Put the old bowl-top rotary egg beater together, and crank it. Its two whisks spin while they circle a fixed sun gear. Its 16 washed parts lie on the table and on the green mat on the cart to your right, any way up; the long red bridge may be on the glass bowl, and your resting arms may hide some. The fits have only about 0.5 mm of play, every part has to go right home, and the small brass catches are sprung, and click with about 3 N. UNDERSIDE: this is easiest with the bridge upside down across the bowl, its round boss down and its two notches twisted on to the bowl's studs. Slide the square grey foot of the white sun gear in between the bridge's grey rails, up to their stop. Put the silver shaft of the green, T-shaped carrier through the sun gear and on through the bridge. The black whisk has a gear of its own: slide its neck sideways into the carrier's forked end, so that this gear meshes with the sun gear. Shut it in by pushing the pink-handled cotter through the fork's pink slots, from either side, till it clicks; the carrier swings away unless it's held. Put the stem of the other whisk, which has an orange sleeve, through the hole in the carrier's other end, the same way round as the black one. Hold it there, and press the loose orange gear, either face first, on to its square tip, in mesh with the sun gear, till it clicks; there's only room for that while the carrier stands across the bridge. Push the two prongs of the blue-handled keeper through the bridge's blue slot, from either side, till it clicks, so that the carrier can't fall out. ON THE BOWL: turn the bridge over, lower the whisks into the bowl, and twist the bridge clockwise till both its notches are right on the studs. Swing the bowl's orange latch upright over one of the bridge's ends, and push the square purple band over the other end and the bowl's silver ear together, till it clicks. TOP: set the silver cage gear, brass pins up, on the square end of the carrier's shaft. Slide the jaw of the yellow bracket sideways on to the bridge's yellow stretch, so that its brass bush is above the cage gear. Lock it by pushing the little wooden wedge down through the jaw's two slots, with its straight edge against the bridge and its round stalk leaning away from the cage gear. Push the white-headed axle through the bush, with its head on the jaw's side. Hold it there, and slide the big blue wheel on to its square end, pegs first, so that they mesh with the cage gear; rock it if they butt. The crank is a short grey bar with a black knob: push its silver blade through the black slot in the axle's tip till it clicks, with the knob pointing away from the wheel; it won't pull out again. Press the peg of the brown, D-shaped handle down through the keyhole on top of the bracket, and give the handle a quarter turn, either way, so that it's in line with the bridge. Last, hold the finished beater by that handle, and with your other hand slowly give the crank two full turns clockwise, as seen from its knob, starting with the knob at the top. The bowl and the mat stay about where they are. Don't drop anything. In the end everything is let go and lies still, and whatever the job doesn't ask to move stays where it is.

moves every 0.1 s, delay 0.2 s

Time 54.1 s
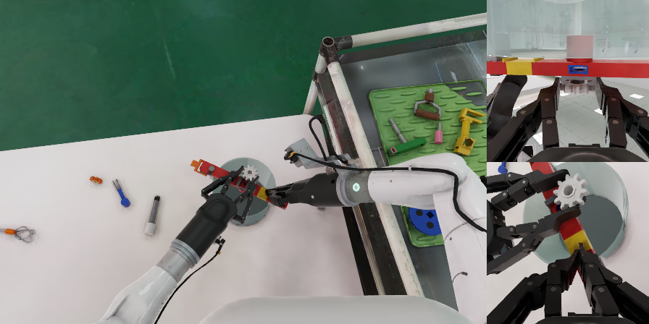C567 R513727325440577521572540556000e577626255 L502723338555521581417500556040e423663222

R504504499
R504503499
R505504499
R505504499
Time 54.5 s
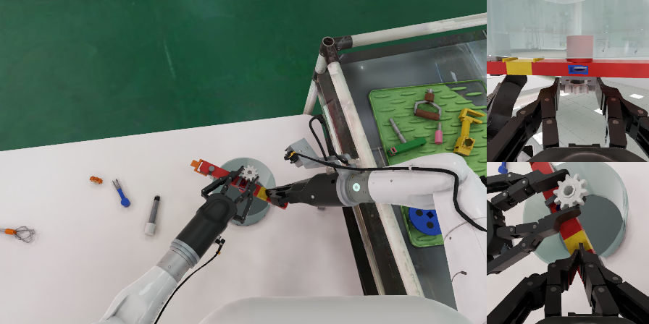C567 R513727325440577521572540556000e577626255 L502723338555521581417500556040e423663222

R504504499
R504504499 L499501501
R504504499 L498502502
R504504499 L499501503
R505504499 L500501503
